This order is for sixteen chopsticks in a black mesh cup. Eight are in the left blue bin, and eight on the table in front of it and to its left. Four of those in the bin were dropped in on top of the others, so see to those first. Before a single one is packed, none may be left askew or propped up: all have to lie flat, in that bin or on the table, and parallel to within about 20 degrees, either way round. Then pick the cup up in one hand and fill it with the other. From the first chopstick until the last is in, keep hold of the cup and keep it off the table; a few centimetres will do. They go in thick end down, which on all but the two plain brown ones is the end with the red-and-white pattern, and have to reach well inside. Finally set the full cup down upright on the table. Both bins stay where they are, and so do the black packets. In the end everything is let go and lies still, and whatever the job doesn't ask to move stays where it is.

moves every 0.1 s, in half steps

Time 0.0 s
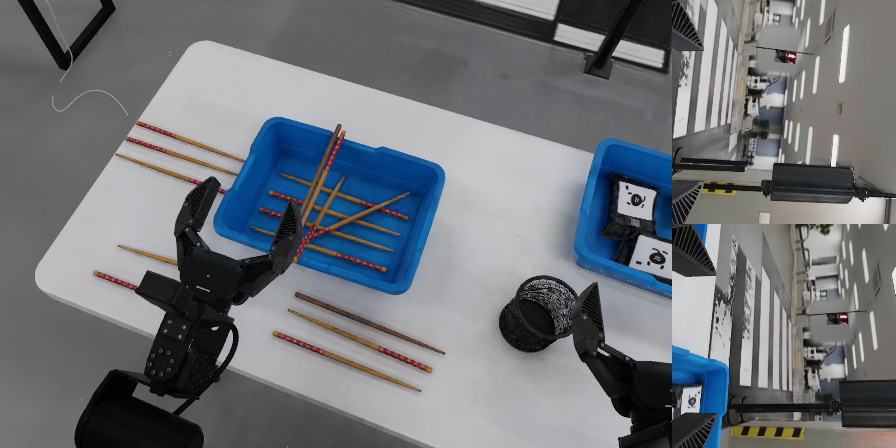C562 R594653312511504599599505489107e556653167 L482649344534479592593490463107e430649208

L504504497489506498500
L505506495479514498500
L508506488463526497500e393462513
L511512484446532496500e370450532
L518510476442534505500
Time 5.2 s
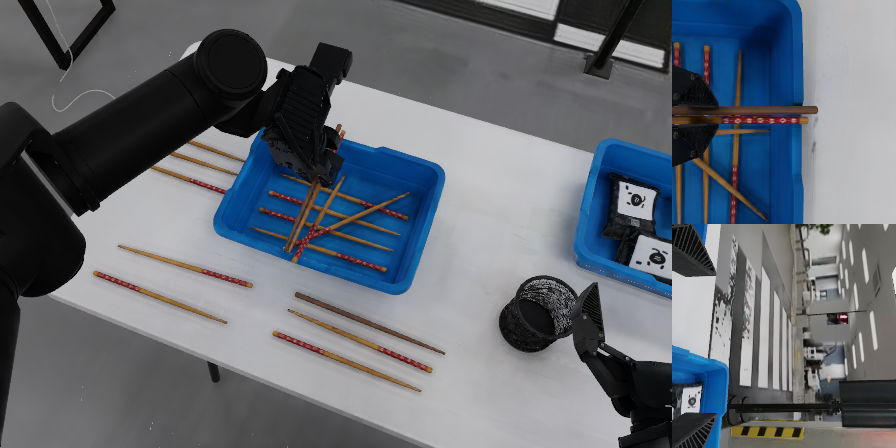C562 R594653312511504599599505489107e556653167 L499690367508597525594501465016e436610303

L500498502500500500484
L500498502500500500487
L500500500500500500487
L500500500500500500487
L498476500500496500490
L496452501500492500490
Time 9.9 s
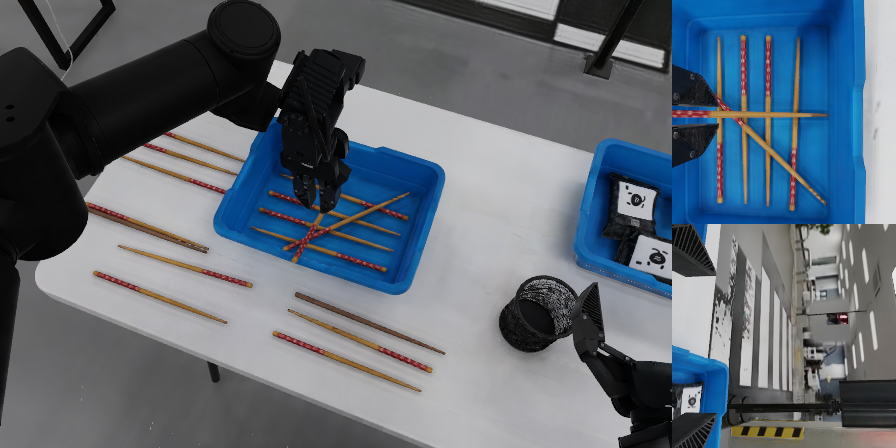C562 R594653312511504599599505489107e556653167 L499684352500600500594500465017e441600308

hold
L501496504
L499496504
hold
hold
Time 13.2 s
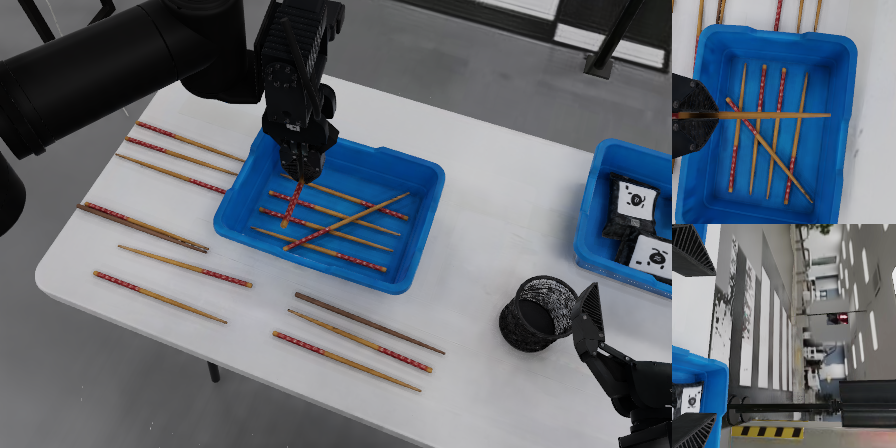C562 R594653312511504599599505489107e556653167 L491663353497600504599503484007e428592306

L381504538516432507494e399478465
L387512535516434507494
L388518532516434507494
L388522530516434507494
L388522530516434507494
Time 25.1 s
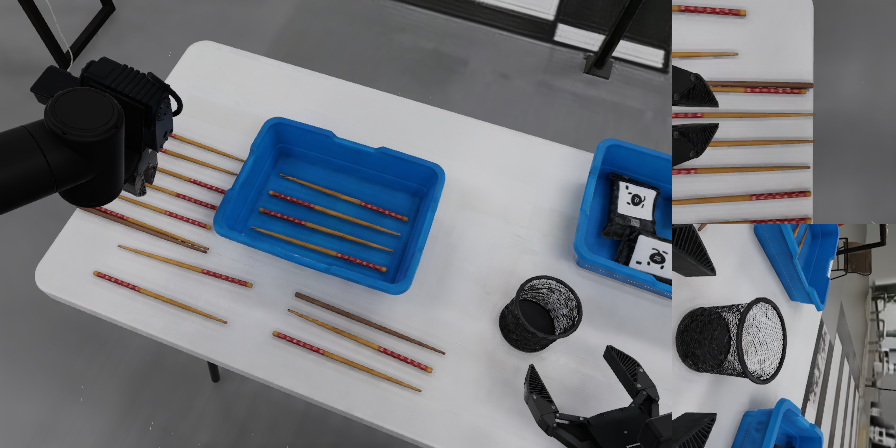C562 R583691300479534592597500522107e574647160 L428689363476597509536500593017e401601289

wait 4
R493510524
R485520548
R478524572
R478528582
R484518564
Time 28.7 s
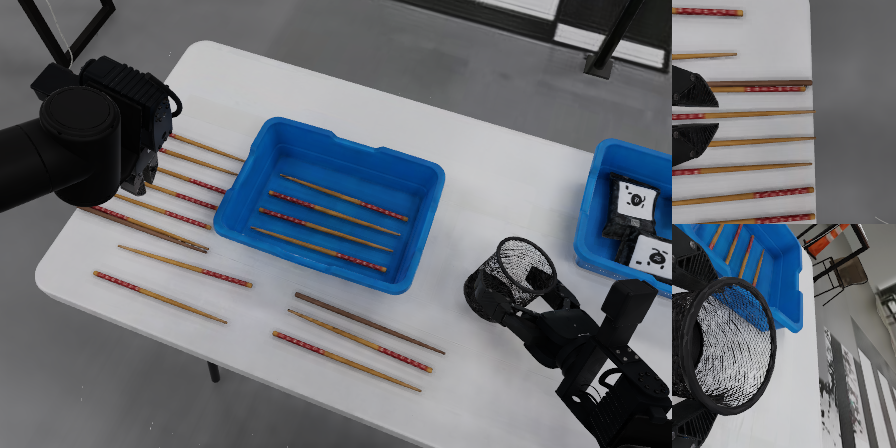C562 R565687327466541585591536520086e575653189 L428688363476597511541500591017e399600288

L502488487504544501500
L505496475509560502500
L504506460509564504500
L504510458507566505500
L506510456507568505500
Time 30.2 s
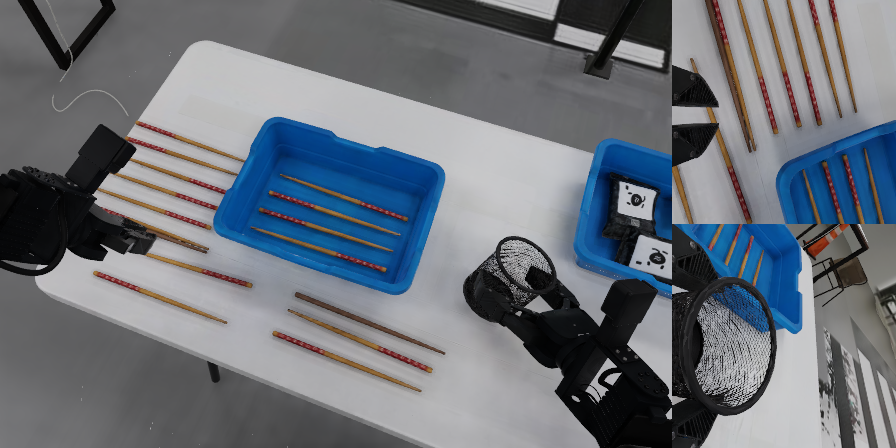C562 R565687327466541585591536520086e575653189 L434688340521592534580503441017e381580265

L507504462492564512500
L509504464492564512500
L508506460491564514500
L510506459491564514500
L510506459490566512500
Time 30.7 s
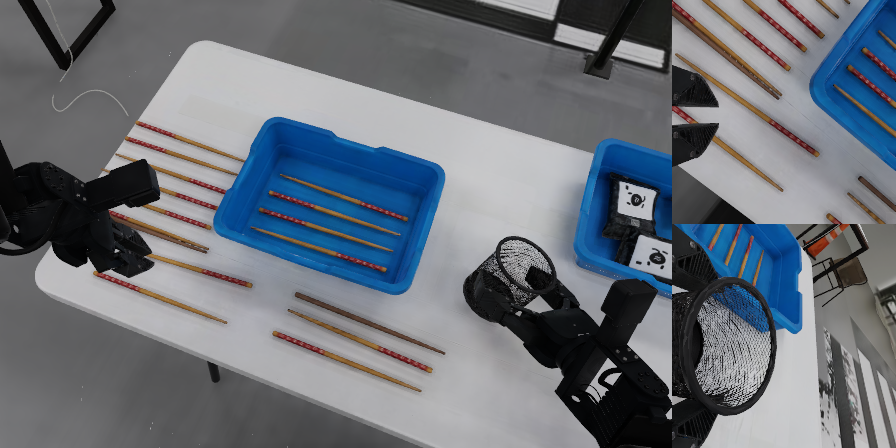C562 R565687327466541585591536520086e575653189 L435689330523597510524505403017e381581266

L511510461492566512500
L507516464492564512500
L507526472493558507500
L503536485497550505500
L498532490496534503500
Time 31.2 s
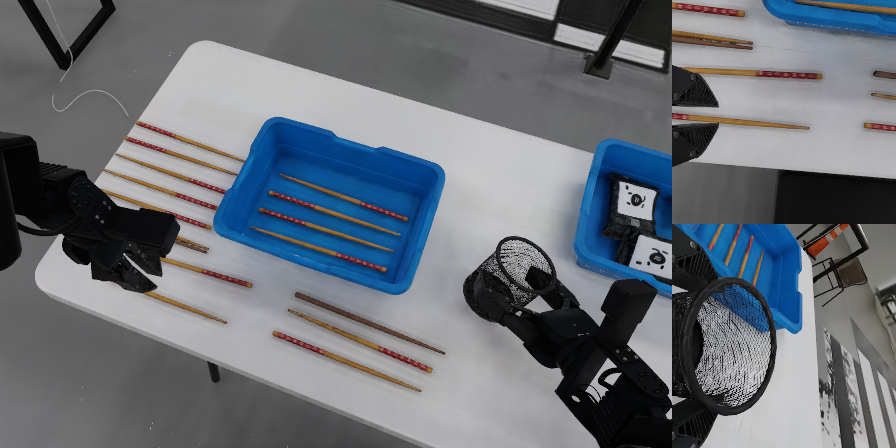C562 R565687327466541585591536520086e575653189 L437693325517598497473502404017e382584269

L498526490496520501500
L495514497498508502500
L497508495
L497504496
L499504496
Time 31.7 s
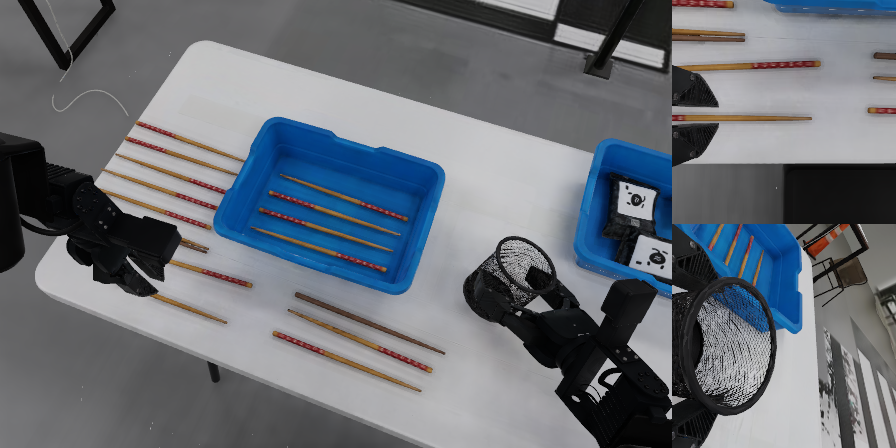C562 R565687327466541585591536520086e575653189 L437695324516599495465501406017e383586270

L499504496
L497502496
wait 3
L502518498
L505534495
L509544492
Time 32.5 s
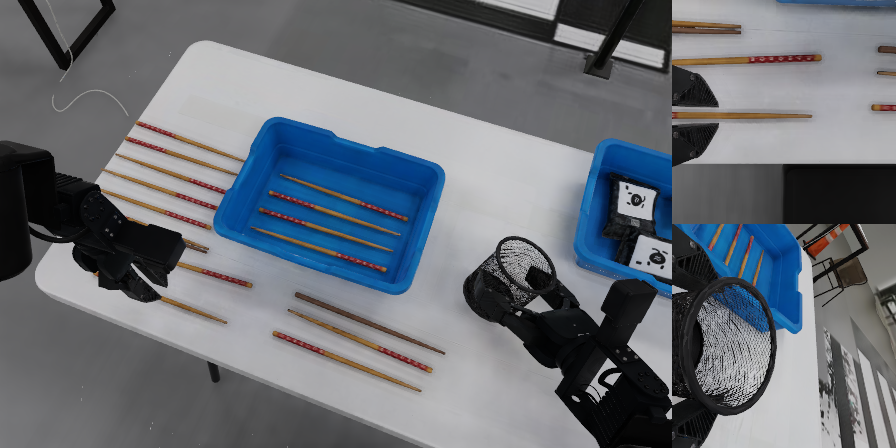C562 R565687327466541585591536520086e575653189 L438700323516599494465500406017e384588271

L509544494
L507538496
L505530497
L502518500
L502512500
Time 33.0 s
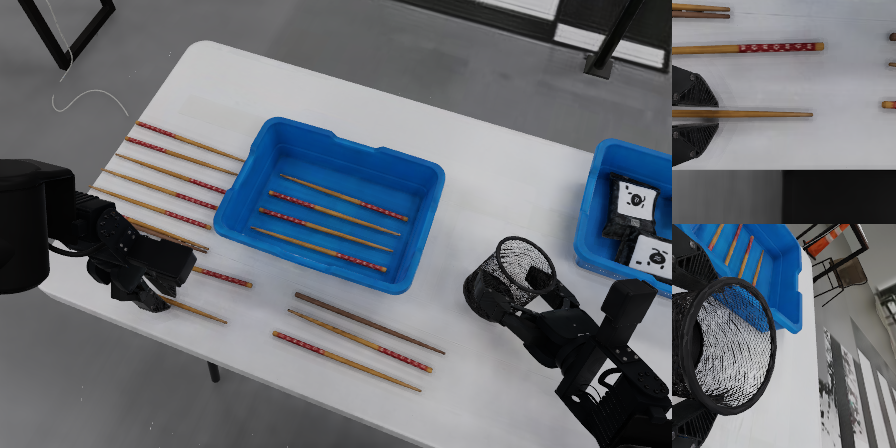C562 R565687327466541585591536520086e575653189 L439708322516599494465500406017e386592273

L502506502502500498483
L504502499502502498483
L500500500500500500491
L500500500500500500495
L500500500500500500495
L500500500500500500495
L502476500
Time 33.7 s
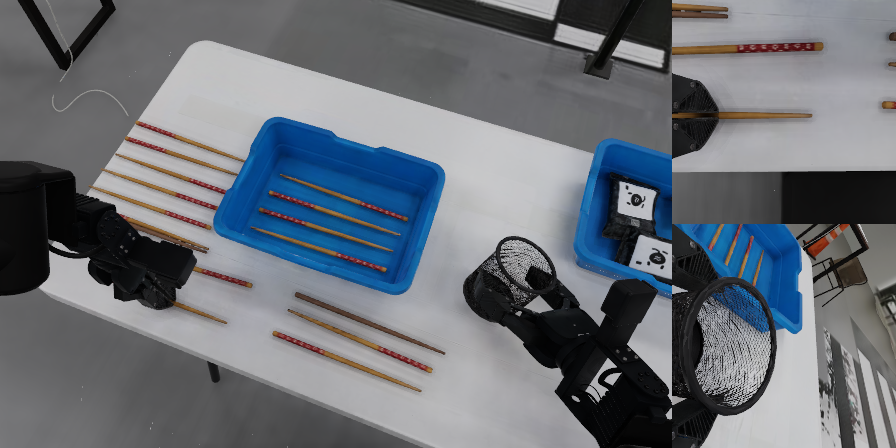C562 R565687327466541585591536520086e575653189 L439708322516598494465500406006e385591273

L502454500500498498495
L504406507503498495495
L504372509503498495495
L515358513505496493495
L529360511506494491495
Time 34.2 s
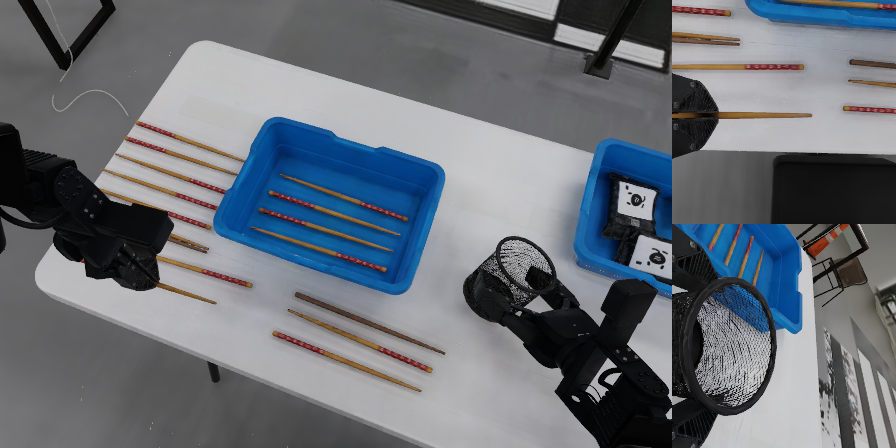C562 R565687327466541585591536520086e575653189 L440685321520598493468500405006e381580266

L571388508507488482495
L612416508507484476495
L631436503507484474495
L637442503507484474495
L637446501507484474495
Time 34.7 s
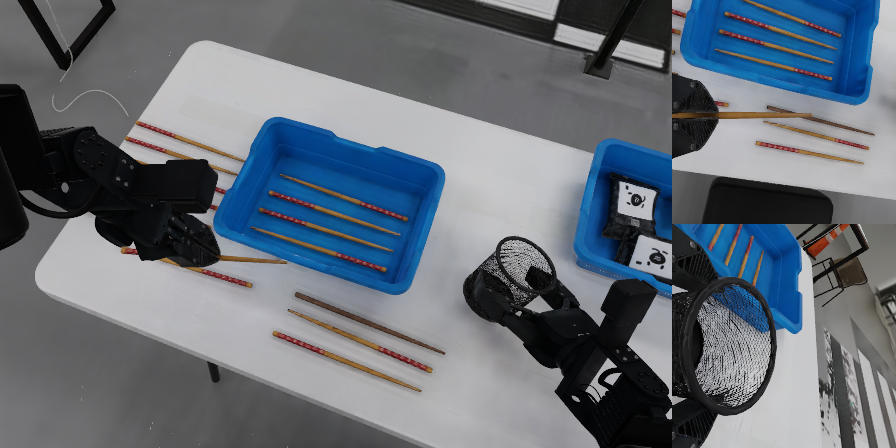C562 R565687327466541585591536520086e575653189 L465665321538592502485508402006e381579267

L637444501507484474495
L635444502507484474495
L635442502507484472495
L635442500505484473495
L635444502507484474495e561564563
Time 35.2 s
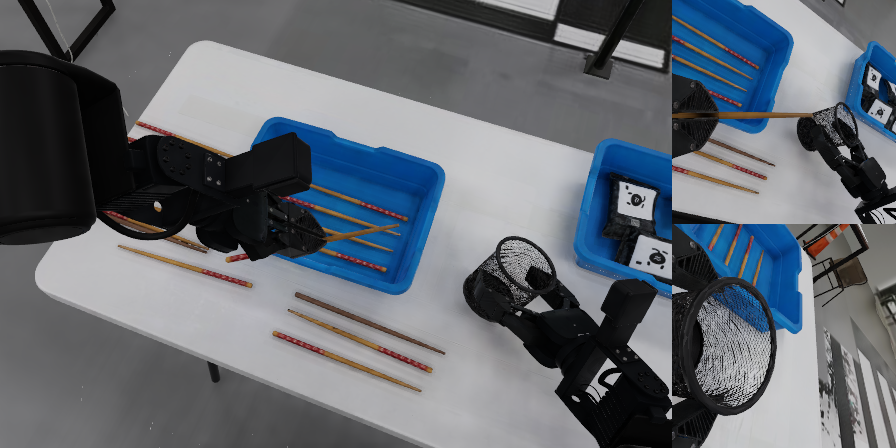C562 R565687327466541585591536520086e575653189 L504651321559579516507514401006e393590282

L635444504507484474495e573576561
L634448496503482473495
L632448498503482473495
L632448498505484473495
L632448498503482473495
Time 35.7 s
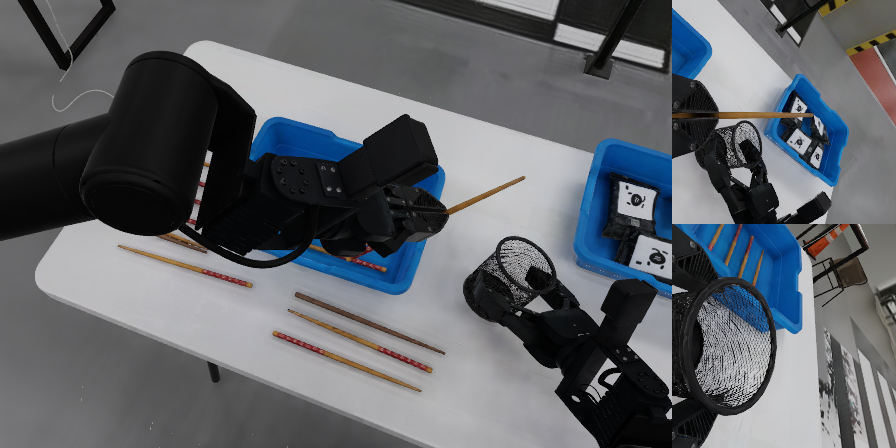C562 R565687327466541585591536520086e575653189 L538637322572562531528515405006e415608296

L633450494501482473495
L636458497503482473495
L635468502503484473495e620564501
L629504515501484475495e609568483
L624536528499484476495
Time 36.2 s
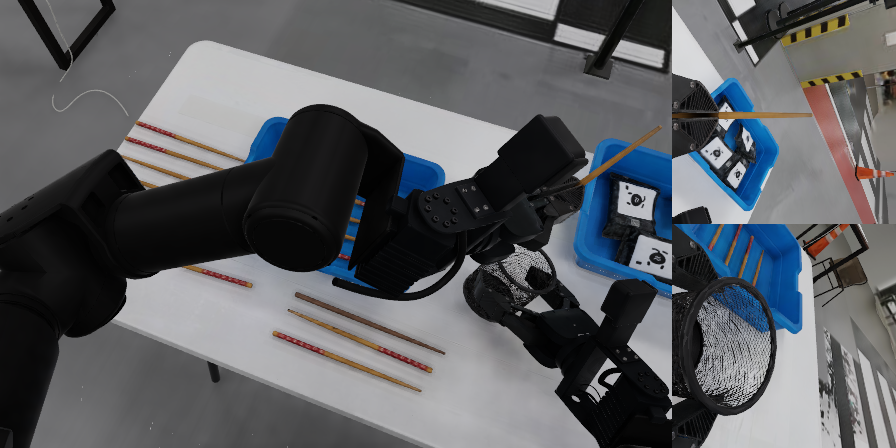C562 R565687327466541585591536520086e575653189 L569629325578543545546510412006e442622298

L602562531499488484495
L582568531500490488495
L552548526500492492495
L533536512
L516512507
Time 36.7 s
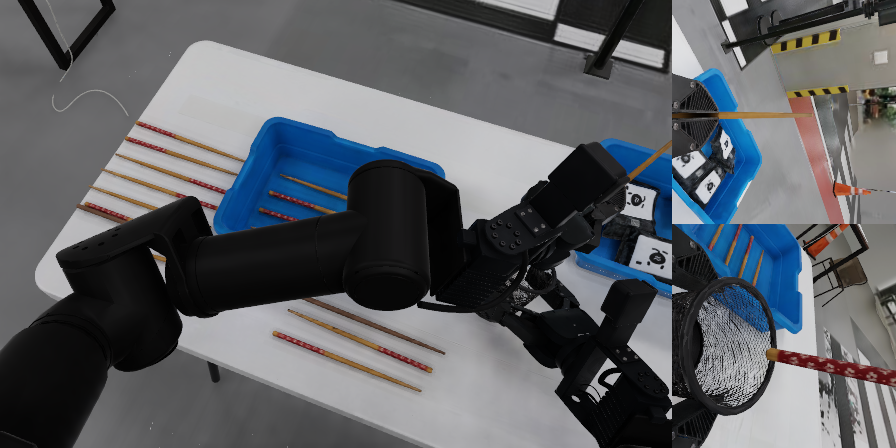C562 R565687327466541585591536520086e575653189 L588642332578535552554505416006e455630293

L504502501
L500496502
L500496502
L502496502
L502496502
L500496502
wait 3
L493520497
L486544493
L478578484498500500495
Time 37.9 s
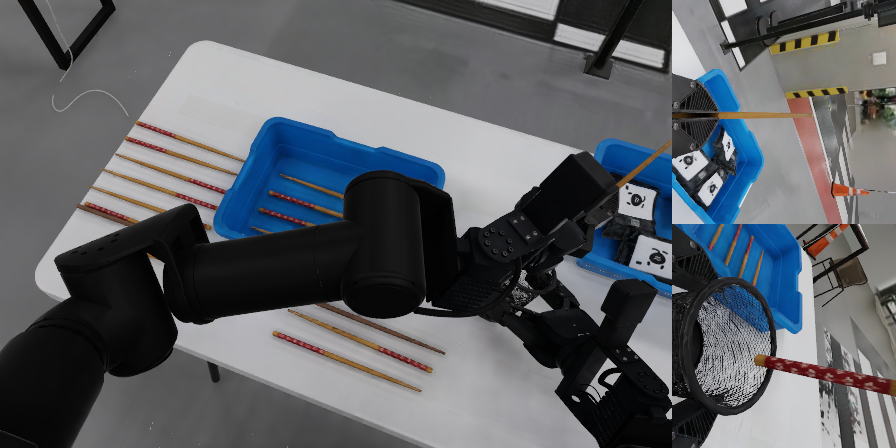C562 R565687327466541585591536520086e575653189 L587645333578533552554505416006e454631292

L476592480
L472596483
L473590485
L481564487
L488546490
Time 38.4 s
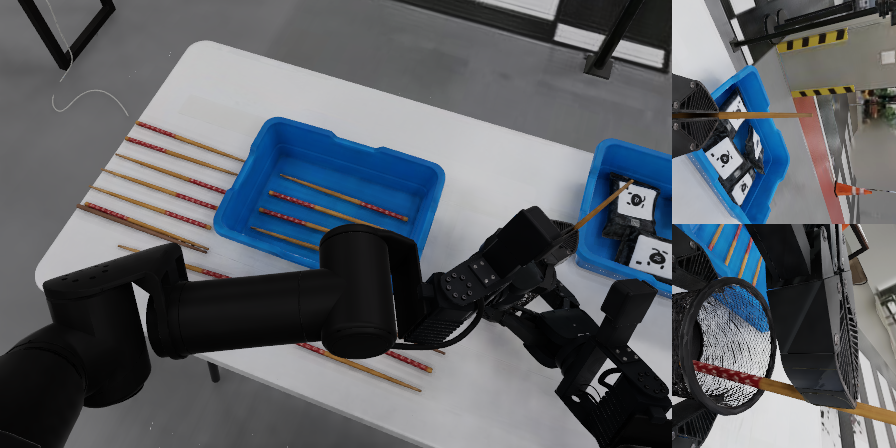C562 R565687327466541585591536520086e575653189 L582664329579533552554505416006e447637286

L493522495500500500514
L495514497498500502511
L498508498498500502509
hold
hold
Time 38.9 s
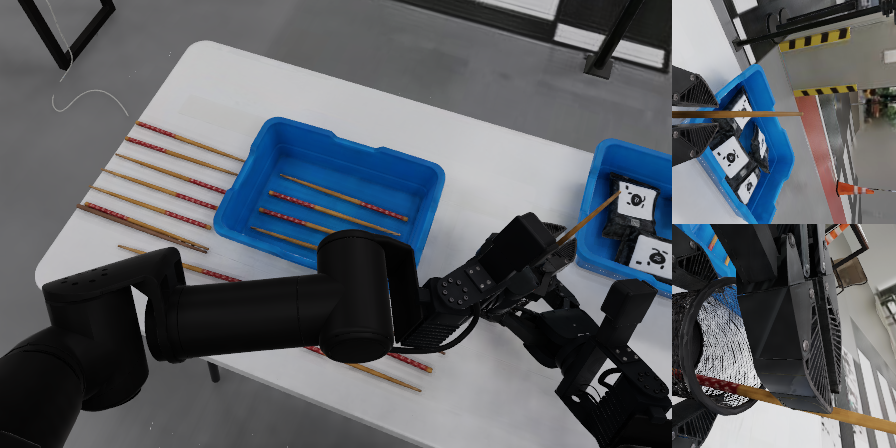C562 R565687327466541585591536520086e575653189 L581666329579534552554505416017e446638285

hold
L482494489498496498500
L463486477496494499500
L420484467483486497500
L385482466473476495500
L369498487462466495500
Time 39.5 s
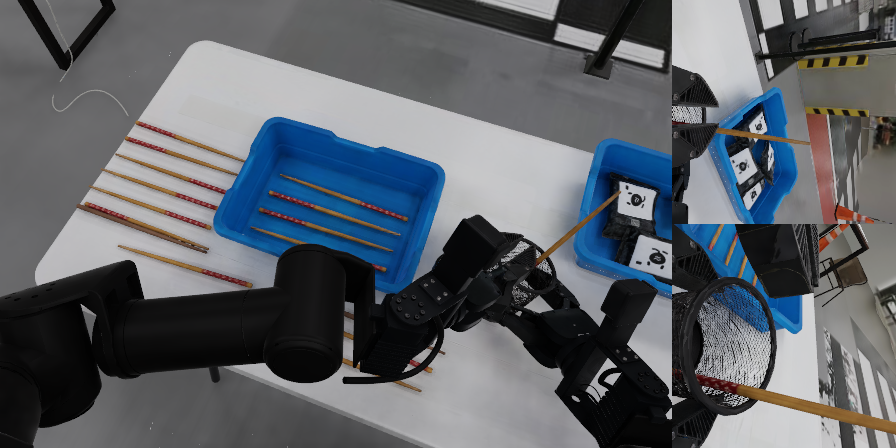C562 R565687327466541585591536520086e575653189 L563663324571541558566491425017e433639280

L367510506456460492500
L363514519456456492500e423508442
L361518517454456493500e428502443
L361518517453456491500
L360516522456454492500
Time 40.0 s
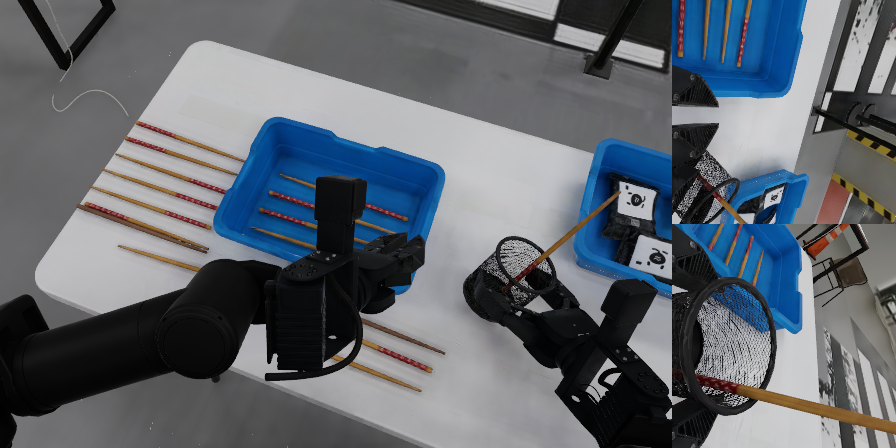C562 R565687327466541585591536520086e575653189 L531667327553560560585463462017e415639269

L361516519456456494500
L363516519456456494500
L360514522456456494500
L361514519456456494500
L358514522456454494500e444450472
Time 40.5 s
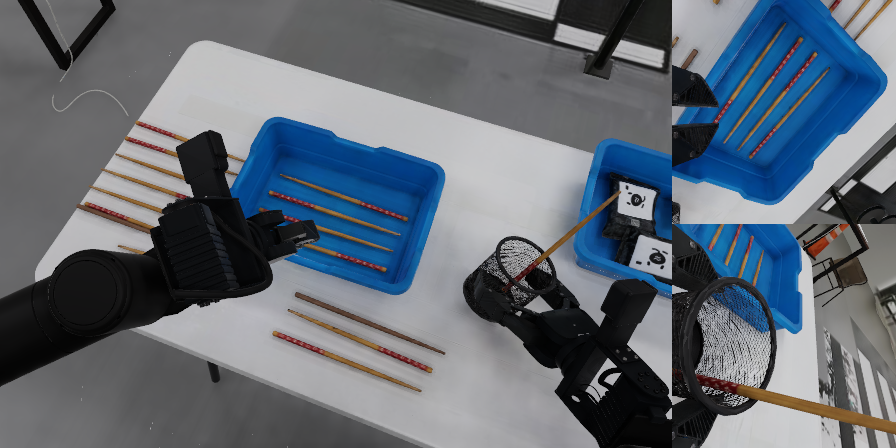C562 R565687327466541585591536520086e575653189 L495671332535581547587453517017e397628263

L359516520456456494500
L356518523456454496500
L356516523456454496500
L358516522454454495500e469456490
L356516524454454495500e476456501
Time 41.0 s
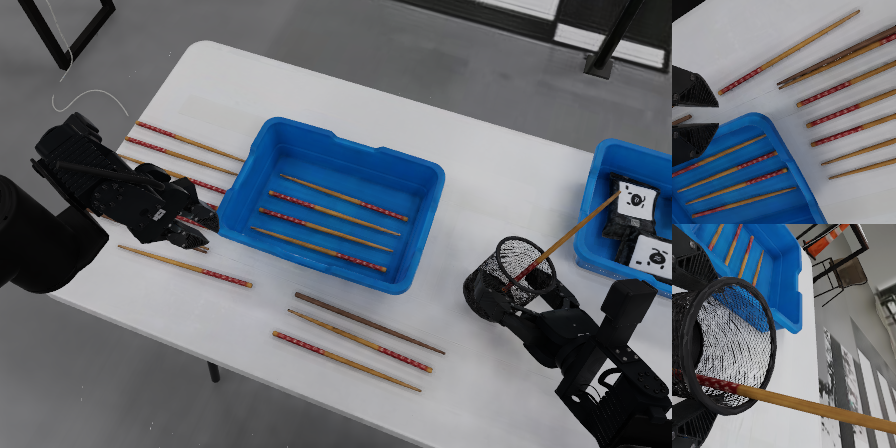C562 R565687327466541585591536520086e575653189 L457675336526595517563470571017e387617258

L364532523454454495500
L378550520454452493500
L423574513462460495500
L465592507469468498500
L496574499479482496500
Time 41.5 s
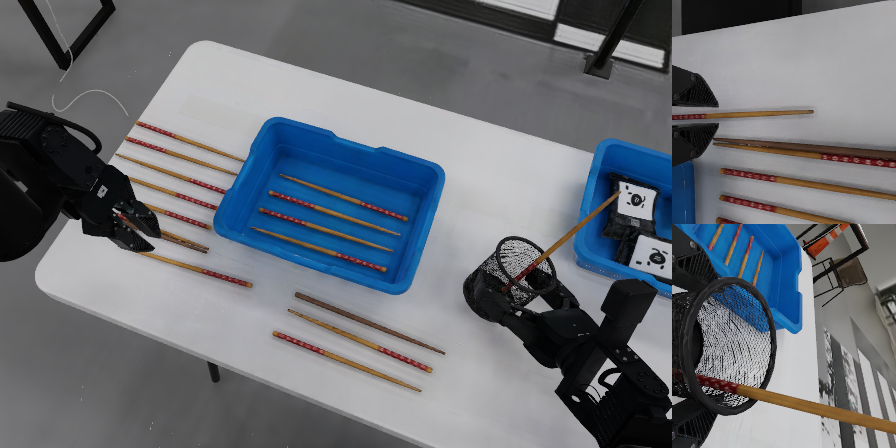C562 R565687327466541585591536520086e575653189 L435691339528596494534496594017e389617263

L504546499489490498500
L504518501
L502506500
hold
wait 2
L504516499
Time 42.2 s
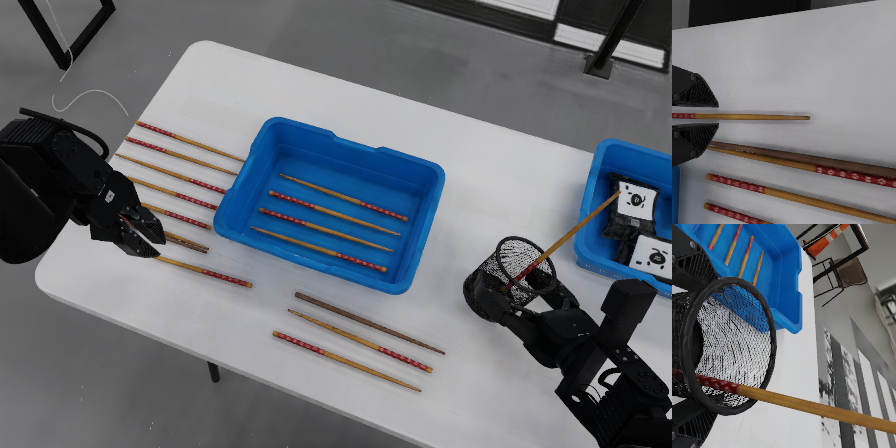C562 R565687327466541585591536520086e575653189 L436697339529595491530500595017e392620264

L508532500
L513542495
L514542497
L513536495
L511528496
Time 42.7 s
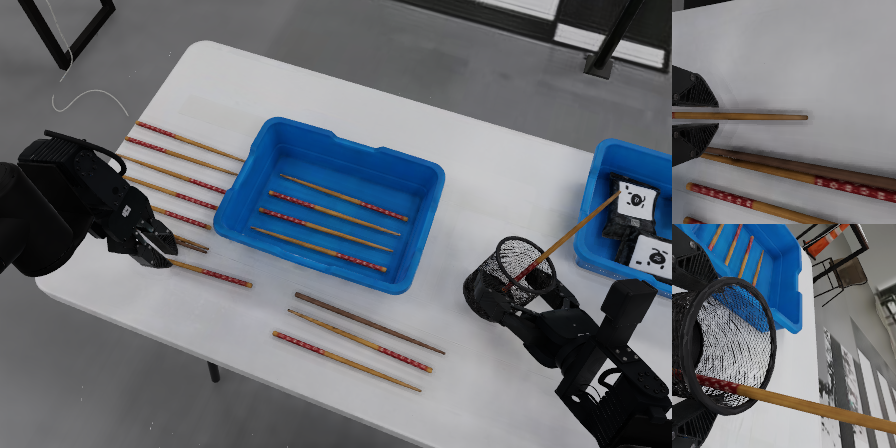C562 R565687327466541585591536520086e575653189 L438705339529595491530500596017e395623265

L508516498
L504510499
L502504500500502500483
L502502500500502500483
L500502500500500498491
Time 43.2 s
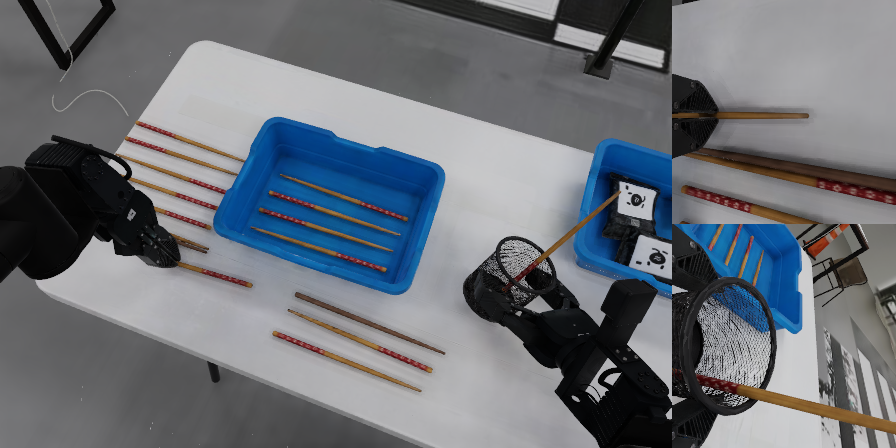C562 R565687327466541585591536520086e575653189 L439708339529595491530500595006e396625265

L500502500500500498495
L500500500500500500495
L500500498500500500495
L502502498
hold
L502478500500502500495
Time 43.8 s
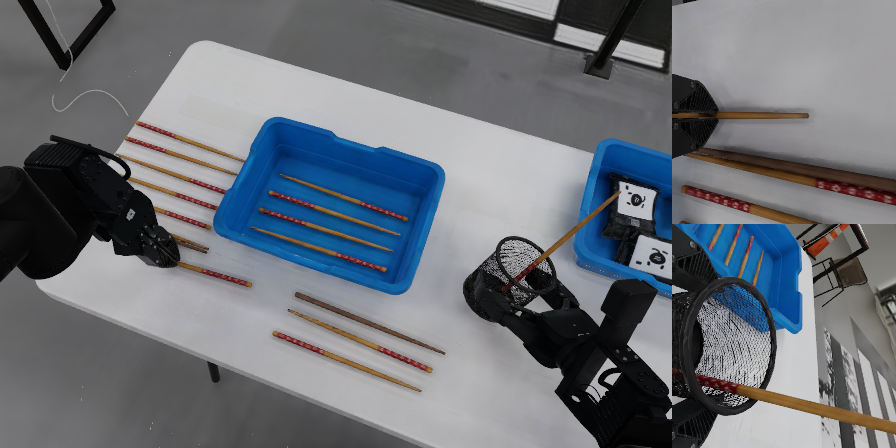C562 R565687327466541585591536520086e575653189 L439707338530595490531500595006e395624265

L502456500502504500495
L499412504506508501495
L498382500509512502495
L533382502517524505495
L568400495522534506495
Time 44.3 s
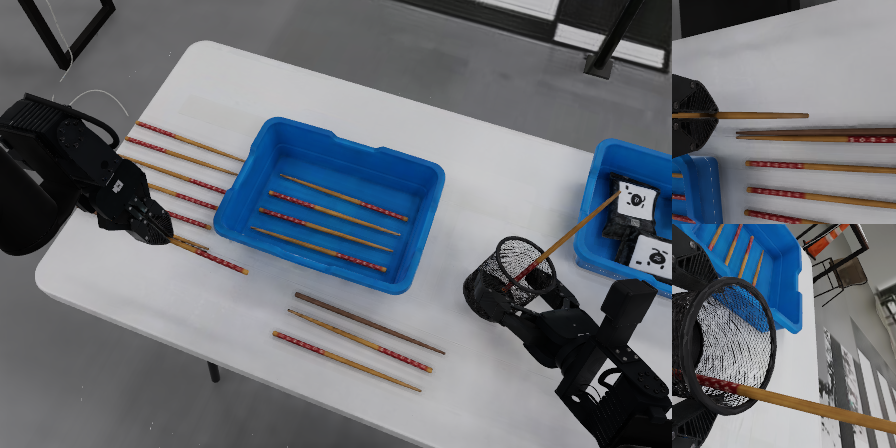C562 R565687327466541585591536520086e575653189 L444684338527596495543493590006e390616265

L601428486523540504495
L616442489527542503495
L626450485527546505495
L628448487529546504495e528496549
L630448488529546502495e537500554
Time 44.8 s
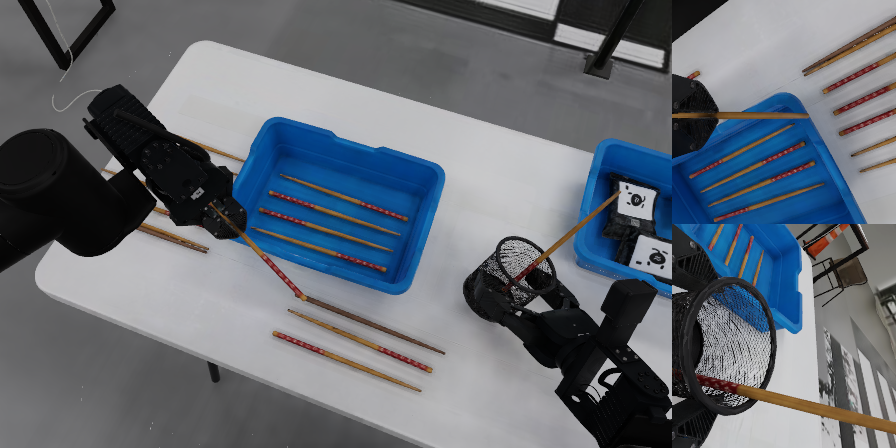C562 R565687327466541585591536520086e575653189 L474670335523597509574476563006e395615273

L624446490529546504495
L630446486527546503495
L632446486527546503495
L628446489527544503495e572496565
L628444487529544502495e571476570
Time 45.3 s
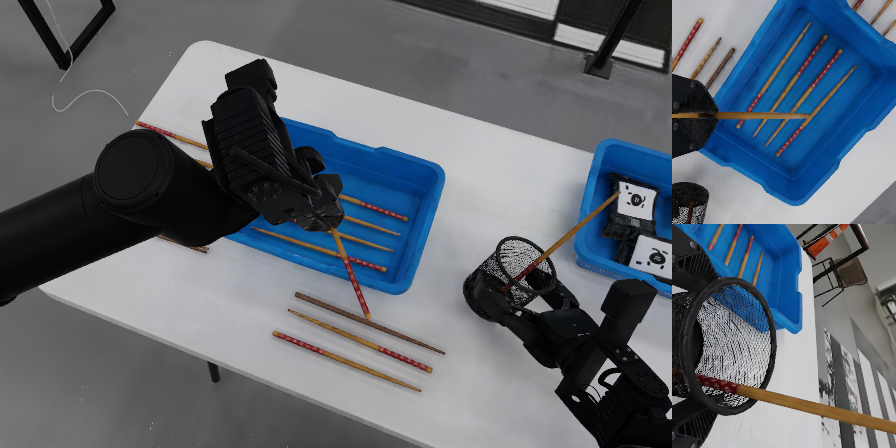C562 R565687327466541585591536520086e575653189 L506658331526594523593469521006e412619288

L625444492531546504495
L626448489529546504495
L622448490527544505495e591464559
L622446490527544505495e592454555
L621446494530542506495
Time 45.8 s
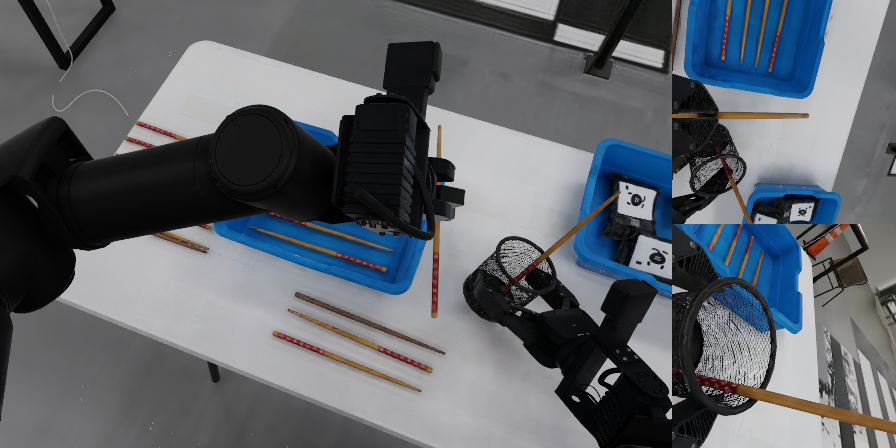C562 R565687327466541585591536520086e575653189 L539645328534588534593474474006e435612302

L623448492529542504495
L624448490529544504495
L621448492529544504495e593418528
L625466504529546504495e591412519
L622484521534546508495
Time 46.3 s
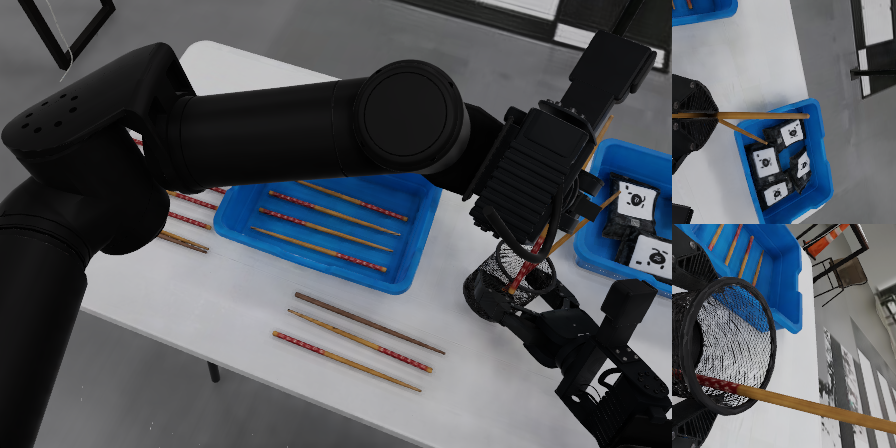C562 R565687327466541585591536520086e575653189 L572635326548579538573489432006e459597308

L600518531530542508495
L581536539525536505495
L546536536517522505495
L526524519509512504495
L511508512504504501495
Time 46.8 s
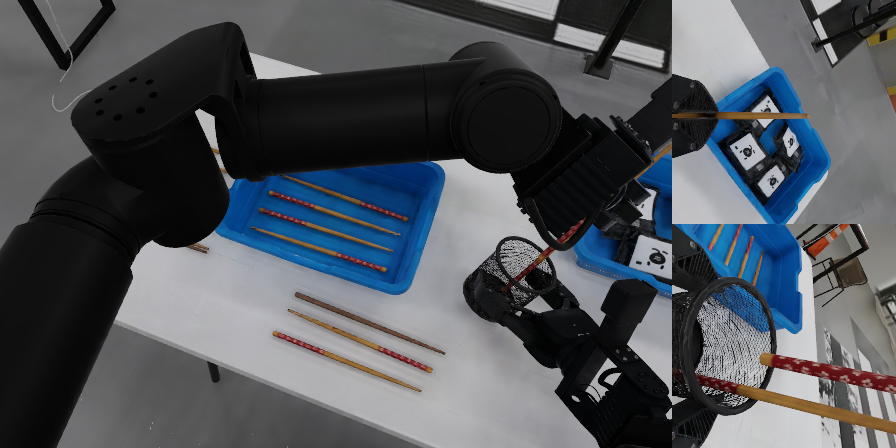C562 R565687327466541585591536520086e575653189 L588641332555574538554503416006e473591306

L501500506
L499498504
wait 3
L492522500
L487544494
L476576484
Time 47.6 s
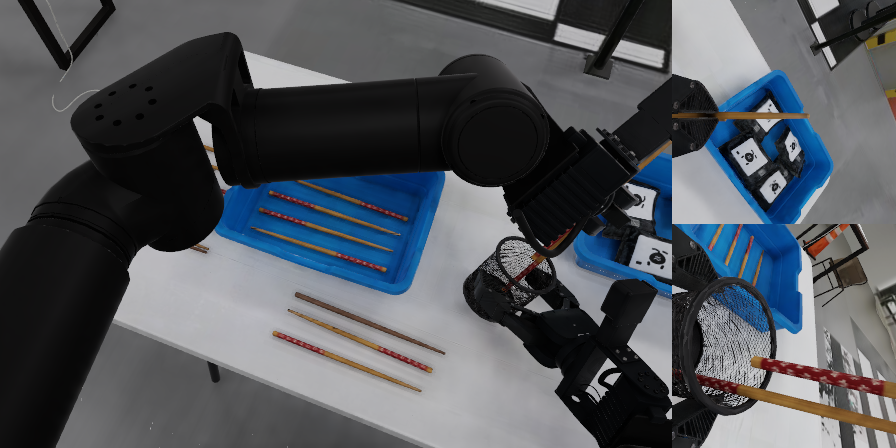C562 R565687327466541585591536520086e575653189 L587647332555573540555505416006e471594306

L473590479
L471592479
L475584478
L483558485
L489540488
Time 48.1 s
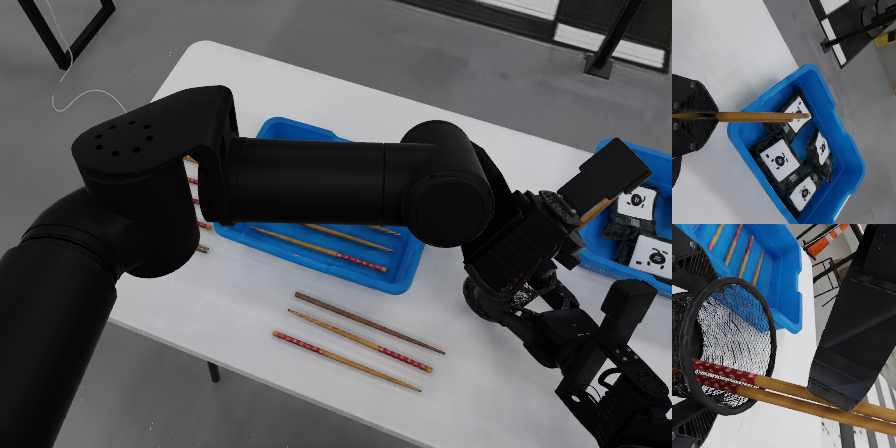C562 R565687327466541585591536520086e575653189 L581664329555574540554505416006e465604305

L496518493500500500514
L496510493498502500511
L499504496498502500509
hold
hold
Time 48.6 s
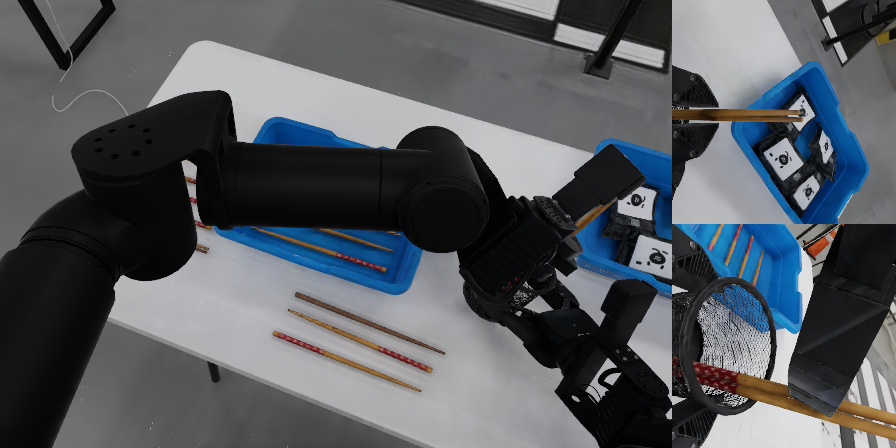C562 R565687327466541585591536520086e575653189 L581666329555574539554504416016e463605305

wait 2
L486484491498494500500
L470468483496490499500
L429470494489476496500
L389484508485462497500
L372508521481458498500
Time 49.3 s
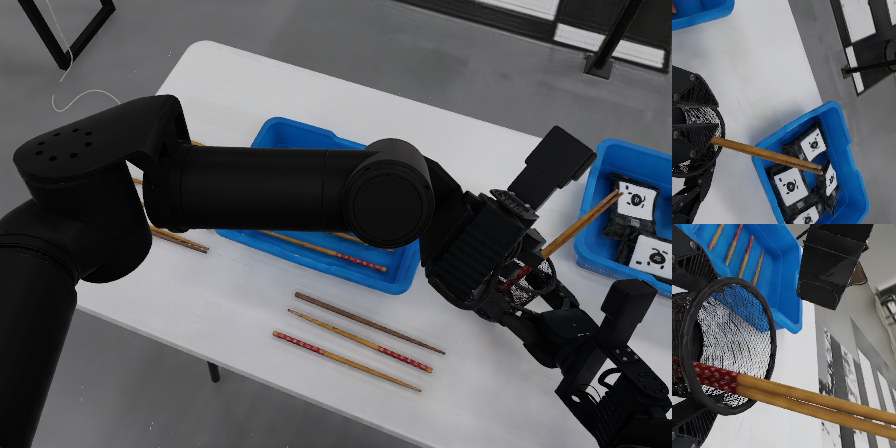C562 R565687327466541585591536520086e575653189 L563661329546577544571497430017e450608305

L372520525481458496500
L368528534481456496500e398538471
L369530530481456496500e404532466
L369530530479454496500
L369528530479456496500
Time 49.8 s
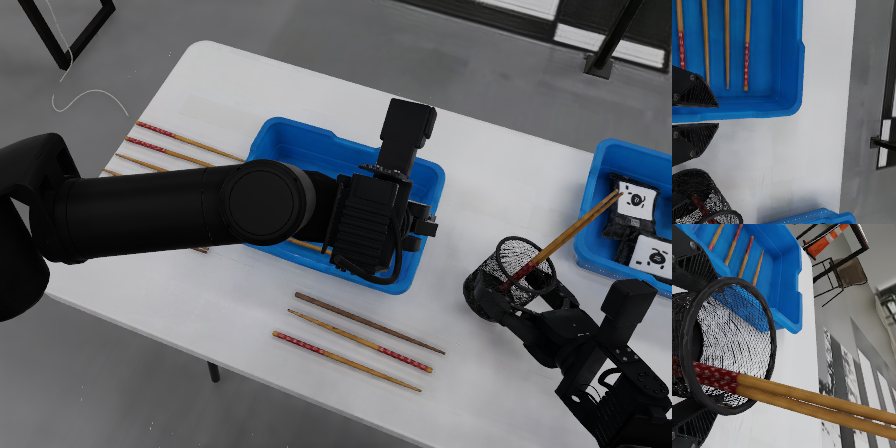C562 R565687327466541585591536520086e575653189 L529668337531584545593484465017e425613298

L370526534481456498500
L368526534481456498500
L368526534483456497500
L367526537483454497500
L370526532481454498500
